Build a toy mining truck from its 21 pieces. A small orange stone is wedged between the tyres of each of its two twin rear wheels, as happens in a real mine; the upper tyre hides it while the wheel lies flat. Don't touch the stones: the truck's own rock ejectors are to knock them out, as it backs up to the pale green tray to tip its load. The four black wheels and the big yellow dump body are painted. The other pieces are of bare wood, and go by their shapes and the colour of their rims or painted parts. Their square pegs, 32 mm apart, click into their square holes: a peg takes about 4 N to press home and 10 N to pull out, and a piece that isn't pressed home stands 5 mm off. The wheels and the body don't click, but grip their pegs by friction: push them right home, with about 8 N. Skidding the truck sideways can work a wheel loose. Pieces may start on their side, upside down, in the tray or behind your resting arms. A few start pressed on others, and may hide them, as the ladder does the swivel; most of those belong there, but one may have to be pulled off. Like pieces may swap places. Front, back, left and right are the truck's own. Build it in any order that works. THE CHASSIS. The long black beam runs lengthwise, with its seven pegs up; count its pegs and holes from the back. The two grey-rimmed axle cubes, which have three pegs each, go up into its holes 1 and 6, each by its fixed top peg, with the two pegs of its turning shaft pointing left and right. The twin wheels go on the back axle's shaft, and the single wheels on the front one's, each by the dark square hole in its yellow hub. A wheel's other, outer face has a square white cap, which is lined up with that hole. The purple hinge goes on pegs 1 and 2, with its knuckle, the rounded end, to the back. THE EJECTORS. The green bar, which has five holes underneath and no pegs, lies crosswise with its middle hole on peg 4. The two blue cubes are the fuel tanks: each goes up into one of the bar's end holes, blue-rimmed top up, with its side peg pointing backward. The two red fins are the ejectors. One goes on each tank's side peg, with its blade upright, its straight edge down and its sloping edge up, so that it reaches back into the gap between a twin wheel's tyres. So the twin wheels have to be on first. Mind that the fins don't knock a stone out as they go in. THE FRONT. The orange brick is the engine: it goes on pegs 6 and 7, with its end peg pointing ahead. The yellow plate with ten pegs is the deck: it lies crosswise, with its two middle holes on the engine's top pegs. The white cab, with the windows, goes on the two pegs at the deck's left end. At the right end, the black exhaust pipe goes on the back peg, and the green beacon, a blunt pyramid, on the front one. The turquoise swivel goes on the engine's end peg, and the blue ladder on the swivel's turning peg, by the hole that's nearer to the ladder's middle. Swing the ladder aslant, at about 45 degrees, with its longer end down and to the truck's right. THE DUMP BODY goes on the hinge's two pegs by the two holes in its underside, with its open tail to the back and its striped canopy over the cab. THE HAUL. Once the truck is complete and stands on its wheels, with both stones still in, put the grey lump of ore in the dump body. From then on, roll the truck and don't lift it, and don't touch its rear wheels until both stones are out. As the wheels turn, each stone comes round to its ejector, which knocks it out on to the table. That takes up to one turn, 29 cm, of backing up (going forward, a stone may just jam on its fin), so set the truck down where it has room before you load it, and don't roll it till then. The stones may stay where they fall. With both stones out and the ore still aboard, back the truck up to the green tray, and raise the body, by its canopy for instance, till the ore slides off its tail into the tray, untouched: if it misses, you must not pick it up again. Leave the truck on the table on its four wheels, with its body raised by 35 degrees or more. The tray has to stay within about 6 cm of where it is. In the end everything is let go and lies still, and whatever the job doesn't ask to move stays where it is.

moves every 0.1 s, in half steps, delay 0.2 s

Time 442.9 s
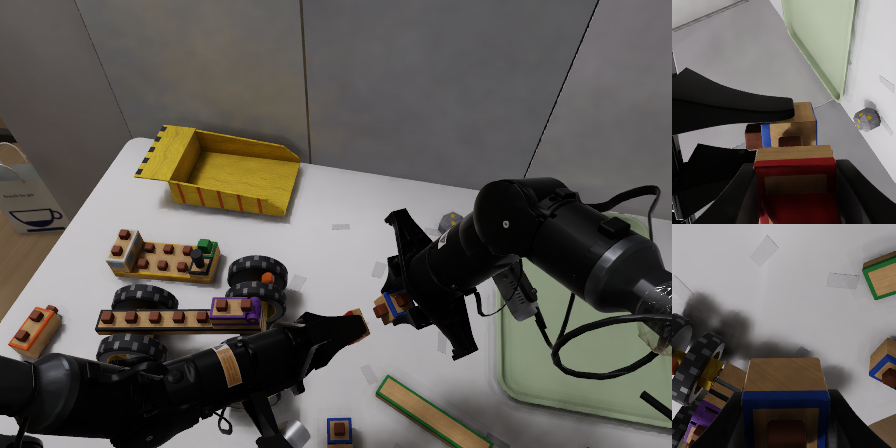C552 R517632322463592510542526413031 L504626313584525547462590520031

L505498503
L505498503
L505498503
L505498503
L505500503
L505500503
L503500504
hold
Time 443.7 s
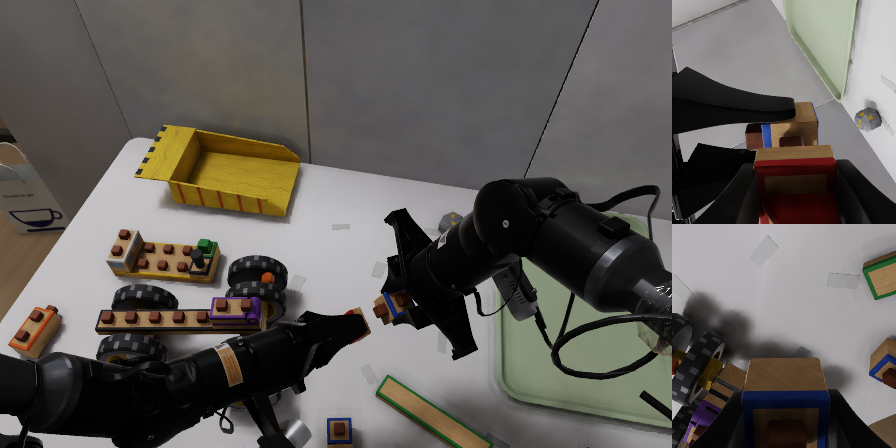C552 R517632322463592510542526413031 L504626313585525547462591519031

hold
L506502507
L511502514
L513502516
L513502514
L510502510
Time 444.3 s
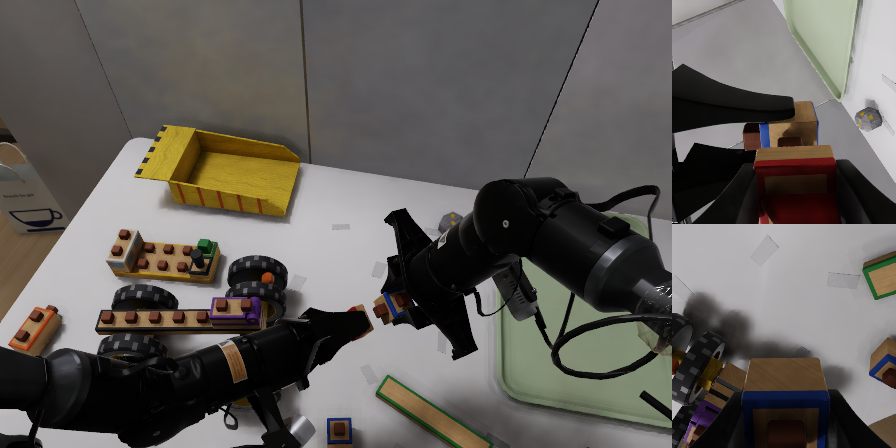C552 R517632322463592510542526413031 L505626315584525547463591519031

L510502508
L512502508
L512502508
L509502506
L507502505
